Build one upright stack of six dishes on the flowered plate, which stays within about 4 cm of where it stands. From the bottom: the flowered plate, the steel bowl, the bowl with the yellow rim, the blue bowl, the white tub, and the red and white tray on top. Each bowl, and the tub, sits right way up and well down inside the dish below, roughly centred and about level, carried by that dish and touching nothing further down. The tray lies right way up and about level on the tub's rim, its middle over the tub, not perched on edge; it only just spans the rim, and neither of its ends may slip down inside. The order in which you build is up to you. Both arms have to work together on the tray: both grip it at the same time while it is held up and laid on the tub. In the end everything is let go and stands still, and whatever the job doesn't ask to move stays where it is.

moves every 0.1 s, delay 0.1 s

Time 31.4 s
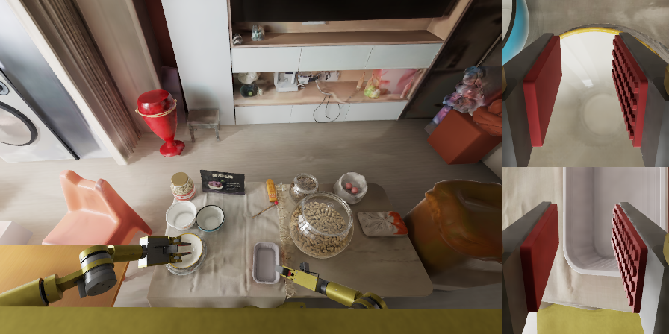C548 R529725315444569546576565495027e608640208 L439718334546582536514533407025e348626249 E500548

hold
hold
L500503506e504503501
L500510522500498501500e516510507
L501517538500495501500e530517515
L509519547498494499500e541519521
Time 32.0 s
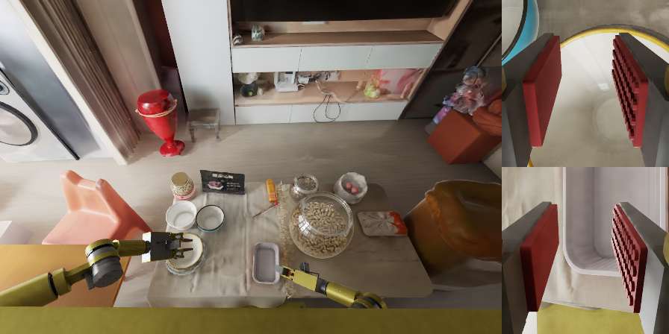C548 R529725315444569546576565495027e608640208 L440721340544582536516532407026e354629252 E500548

L521517548496495496500e551518528
L531513542495496494500e554514530
L540508531494496493500e551508528
L539502521495498493500e541503524
L527499511497500495500e525500515
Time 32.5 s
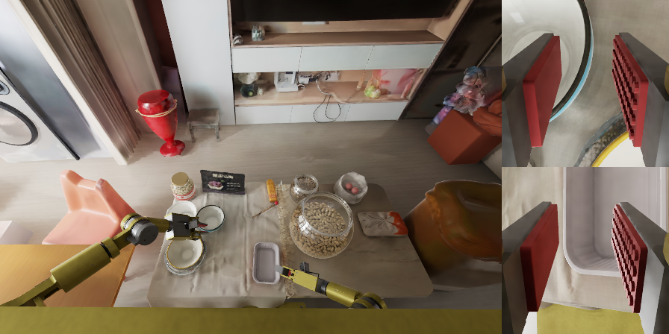C548 R529725315444569546576565495027e608640208 L453729360548581532525523406026e377636265 E500548

L513498504e510500505
L503499501
hold
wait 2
L500506501
L499512502
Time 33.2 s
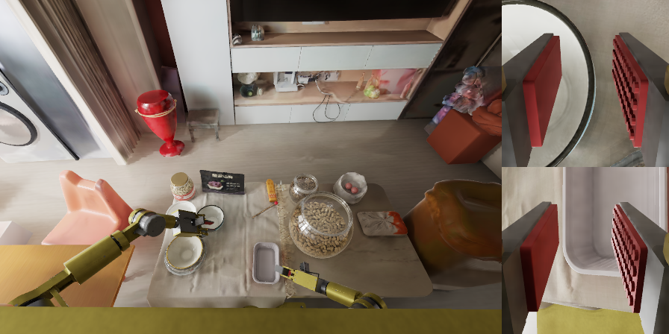C548 R529725315444569546576565495027e608640208 L458730362551581531526520405026e384636268 E500548

L499512502
L500512502
L500512502
L500512502
L500512502
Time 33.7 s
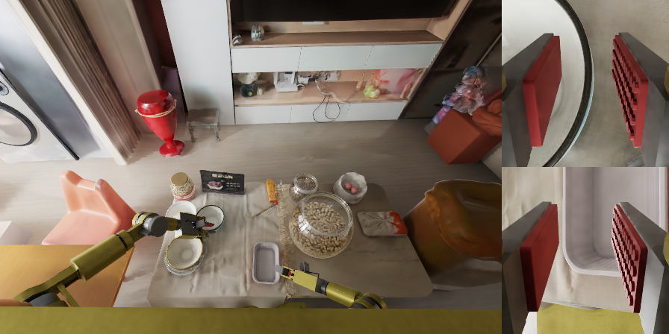C548 R529725315444569546576565495027e608640208 L458737363551581531525520405026e386635271 E500548

L500512502
L500507501500500500474
L500501500500500500474
L500500500500500500485
L500500500500500500495
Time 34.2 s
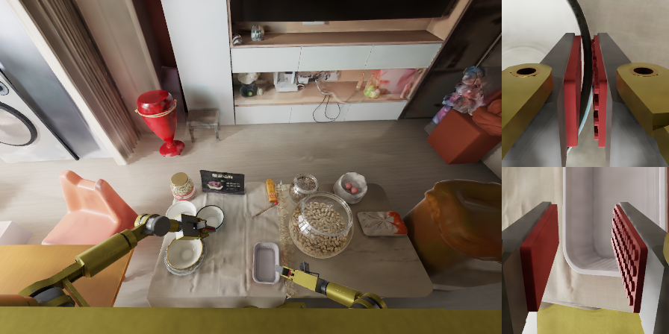C548 R529725315444569546576565495027e608640208 L457740363551581531525520405005e387635273 E500548

L500500500500500500495
L500500500500500500495
L500488500
L500476500
L500462500
L500452500
L495454493
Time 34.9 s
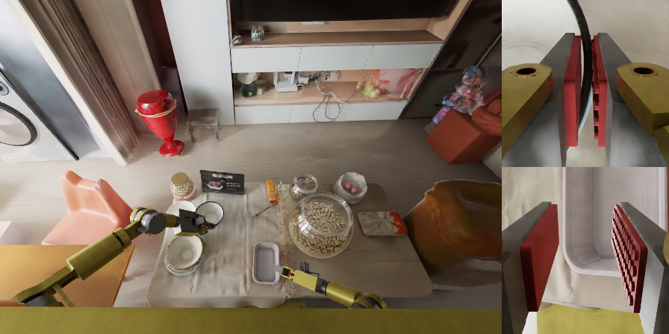C548 R529725315444569546576565495027e608640208 L458728363551581530526519405005e383635270 E500548

L491457486500502500495
L489471483500504500495
L488483484500504500495
L493492491
L498499498
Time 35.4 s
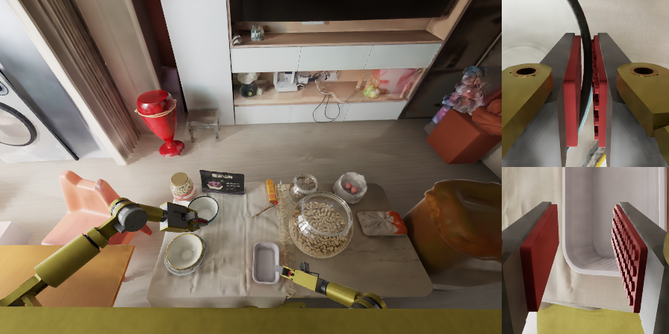C548 R529725315444569546576565495027e608640208 L453711357552581528522519404005e373635264 E500548

hold
hold
L495503492e497502492
L482511473499504500495e490504476
L467518451499508500495e482503461
L459518438499510500495e477500450
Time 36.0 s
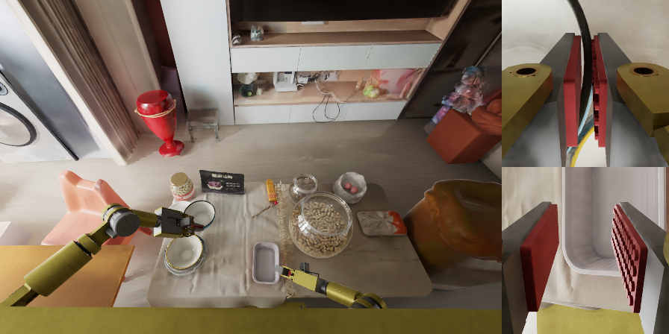C548 R529725315444569546576565495027e608640208 L448713349553581525517519403005e370635258 E500548

L457516434499511501495e477496449
L464509445500510501495e480494456
L478504464500506500495e488495472
L492502486e495497488
L499501497
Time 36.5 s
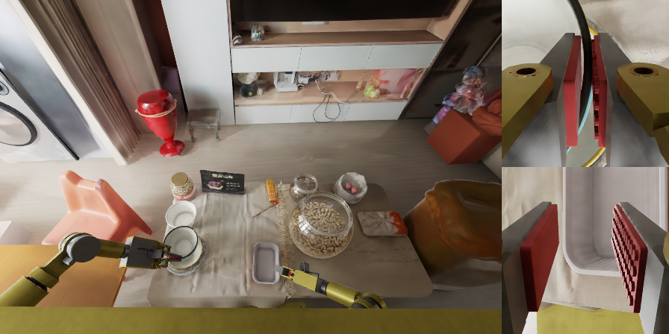C548 R529725315444569546576565495027e608640208 L431718323557581516501519402005e361634237 E500548

hold
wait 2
L500505500
L500510500
L500512499
L500512499
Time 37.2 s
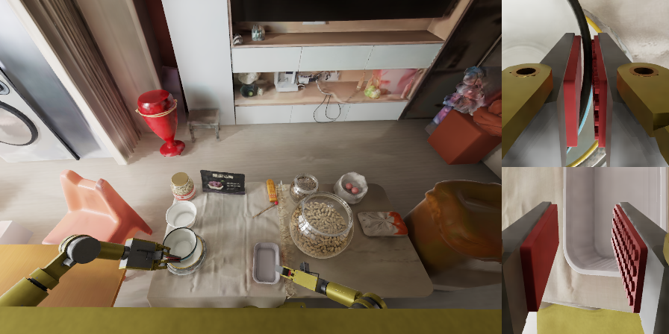C548 R529725315444569546576565495027e608640208 L430721323556581516501519402005e361634237 E500548

L500512499
L501512500
L501512500
L500512500
L500512500
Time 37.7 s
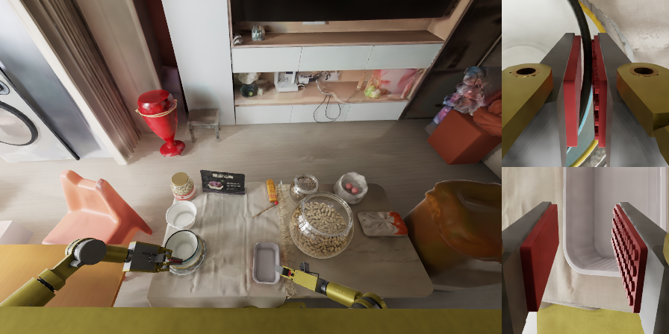C548 R529725315444569546576565495027e608640208 L430728323556581516501519402005e363635238 E500548

L500512499
L501512499
L501513500
L500510500
L500507499
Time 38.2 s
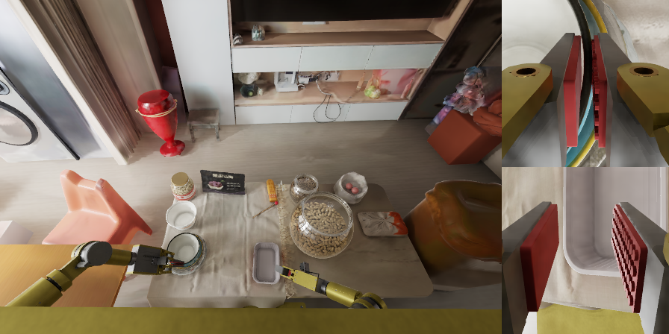C548 R529725315444569546576565495027e608640208 L431734323556581516501519402005e364636239 E500548

L500503500501500500514
L500501500500500500509
L500500501500500500507
hold
hold
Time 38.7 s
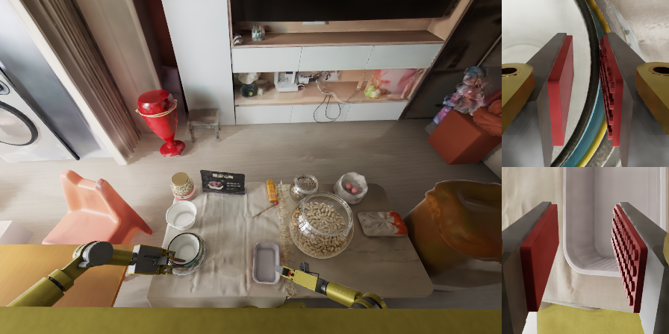C548 R529725315444569546576565495027e608640208 L431735324557581517501520402013e365636239 E500548

hold
L500489498
L500478497
L495474509500500500509
L489474521500500500509
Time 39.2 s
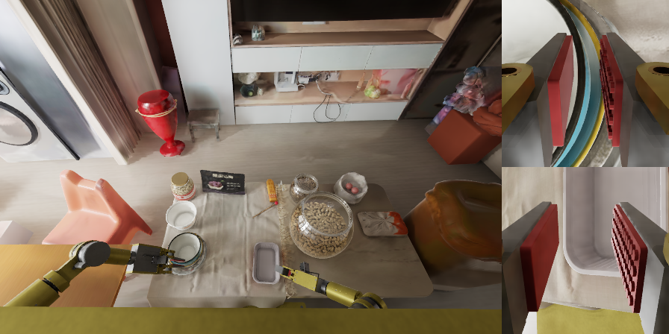C548 R529725315444569546576565495027e608640208 L431729323557581516500520402014e363635238 E500548

L490480522501500500512
L492486518501500500507
L496493509500500500505
L499498502
hold
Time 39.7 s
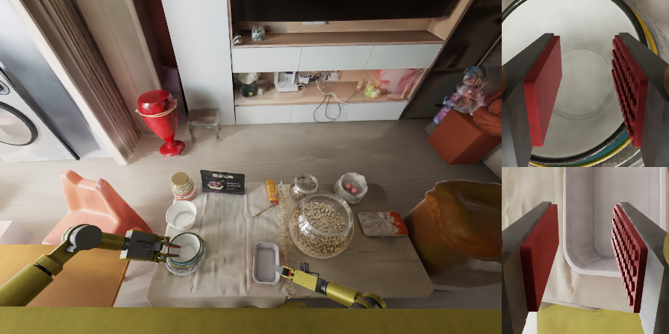C548 R529725315444569546576565495027e608640208 L428721331557580517500521402025e361634245 E500548

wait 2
L495503510502501503500e503501508
L484509534506505509500e510502525
L473511559510508516500e518501543
L469506572512509519500e521498550
L473499566510509517500e520494547
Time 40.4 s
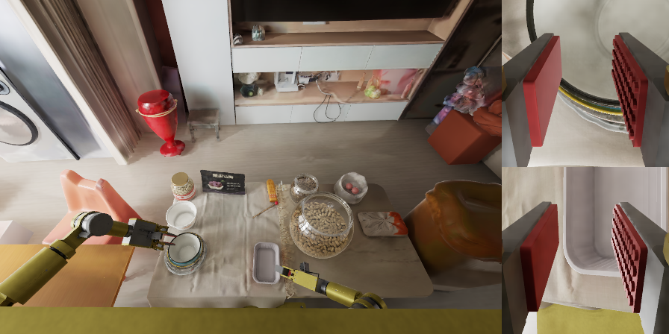C548 R529725315444569546576565495027e608640208 L418725349543587522488529405025e365634255 E500548

L482497543506506512500e514494532
L495496518502503504500e506497513
L500499503
hold
hold
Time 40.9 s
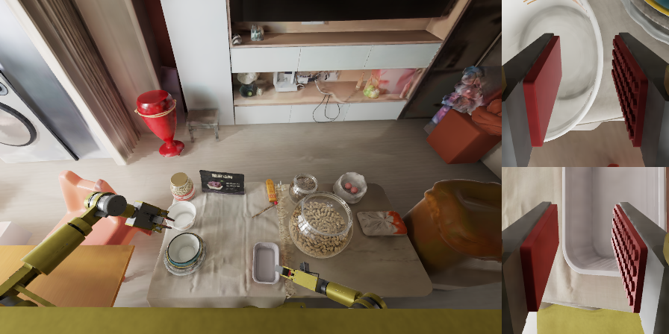C548 R529725315444569546576565495027e608640208 L412724363533591525476534409025e370632267 E500548

hold
L500505501
L501511501
L501512500
L501512500
L501512501
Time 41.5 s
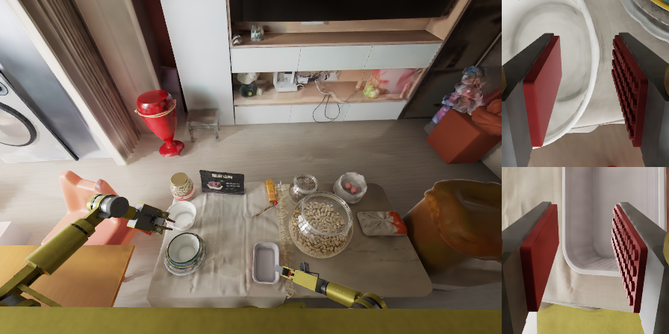C548 R529725315444569546576565495027e608640208 L412729364533591525476534409025e372632268 E500548

L501512501
L501512502
L502512503
L502512504
L501511504
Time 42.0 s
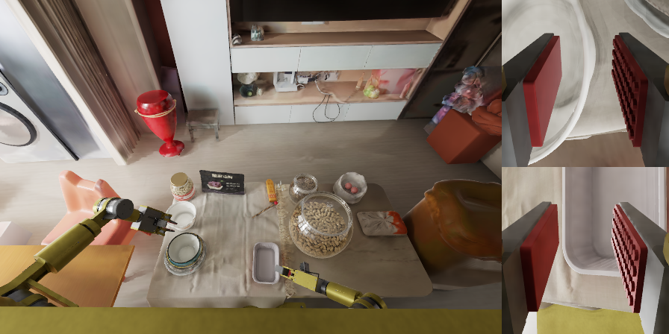C548 R529725315444569546576565495027e608640208 L412735365533591525476534409025e374632271 E500548

L501511504
L501511504
L501506502500500500474
L501501501500500500474
L500500500500500500485
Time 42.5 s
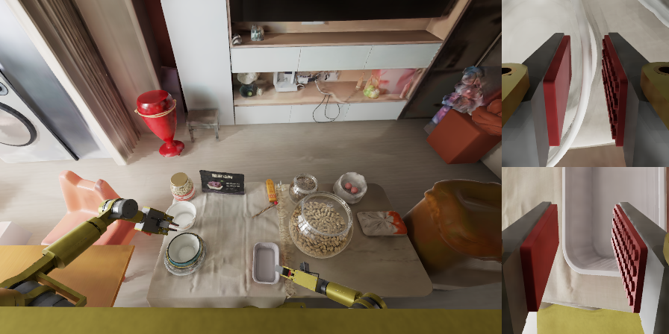C548 R529725315444569546576565495027e608640208 L413740367533591525476534409010e377631274 E500548

L500500500500500500495
L500500499500500500495
L500500500500500500495
L500488500
L500476500
L500463499
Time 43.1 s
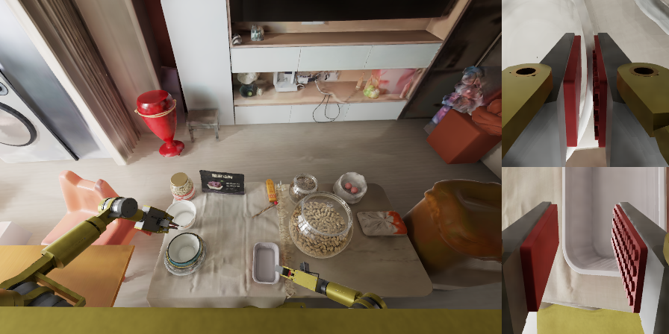C548 R529725315444569546576565495027e608640208 L414736367533591525476534409005e375631273 E500548

L500453499
L501452493501503500495
L502455485501506500495
L503469481501508500495
L503481482501508500495
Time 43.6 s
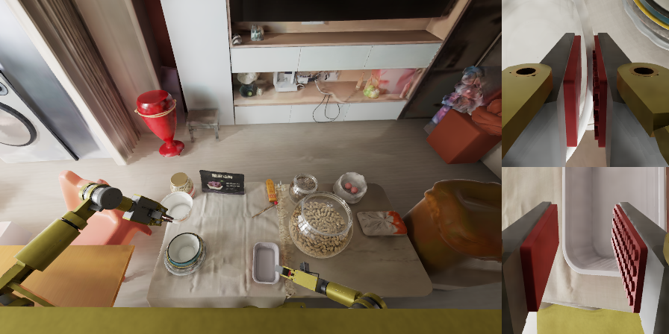C548 R529725315444569546576565495027e608640208 L415713363535591524470534411005e368631268 E500548

L501492490500504500495
L500499498
hold
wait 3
L501501491500503501495e499501496
L504504470500512501495e495503486
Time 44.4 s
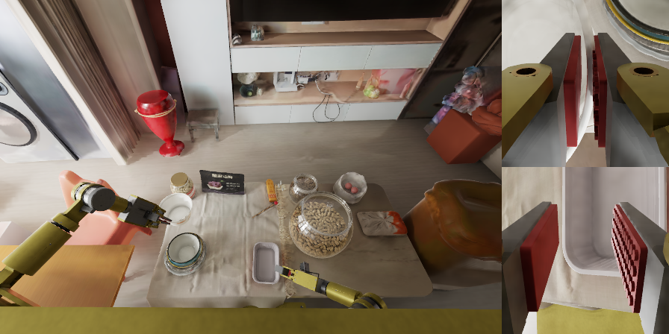C548 R529725315444569546576565495027e608640208 L415710358536591522465534413005e365631265 E500548

L508508448499521500495e492505475
L509508437499524500495e491504470
L508505441500522500495e491503471
L505502460500514499495e494501480
L501501484500505499495e498500492
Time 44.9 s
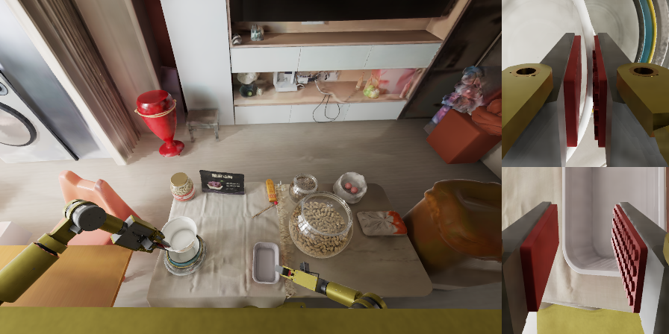C548 R529725315444569546576565495027e608640208 L419713331541591507435534431005e361632254 E500548

L500501497
hold
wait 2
L500506499
L501511499
L502512498
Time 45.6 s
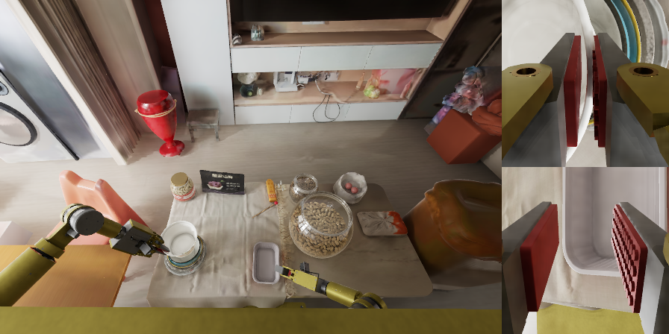C548 R529725315444569546576565495027e608640208 L419714329541591506434534433005e361633251 E500548

L502512498
L501513499
L500513500
L500513500
L501513500
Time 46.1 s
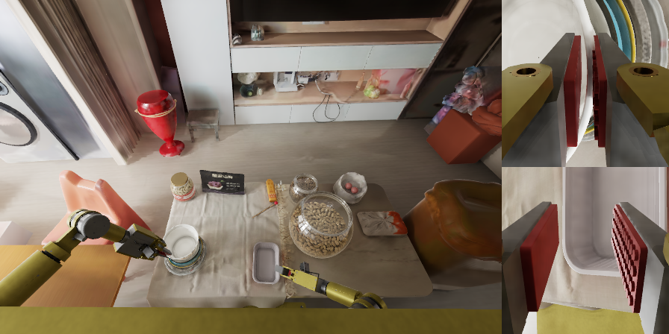C548 R529725315444569546576565495027e608640208 L419721329541591506434534433005e363634251 E500548

L500513499
L500512499
L500510499
L501508500
L501504500499500500514
